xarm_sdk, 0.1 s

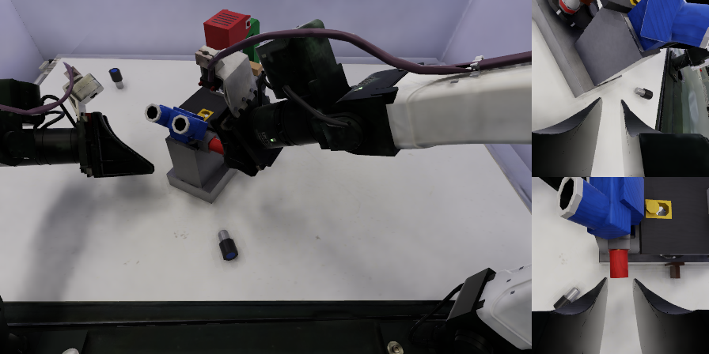R 266 5 129, 45 69 -56, 87 -49 9, 31. L 282 163 85, 25 -95 -19, -68 -31 66, 23. Camera -85 -25 483, 64 -4 -76, -3 -100 3
right.set_servo_cartesian([265.6, 5.1, 129.1, 170.9, -55.3, 68.0])
right.set_gripper_position(293)
left.set_servo_cartesian([282.5, 163.2, 84.9, 105.9, -46.6, 3.2])
left.set_gripper_position(215)

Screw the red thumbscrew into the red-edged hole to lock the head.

right.set_servo_cartesian([272.3, 13.8, 144.1, 169.0, -59.1, 69.6])
right.set_gripper_position(290)
left.set_servo_cartesian([282.3, 163.2, 84.8, 106.0, -46.6, 3.2])
left.set_gripper_position(222)
